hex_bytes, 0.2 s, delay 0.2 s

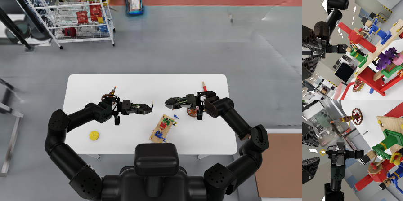R 79 1092 419, -99 13 -5, -4 -58 -81, 22. L -20 1126 394, 99 12 -6, -2 60 80, 14. Camera 1346, -1 93 37, 100 1 0

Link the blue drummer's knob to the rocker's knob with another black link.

800800800800800800C1D7F180A84780C803816FFF
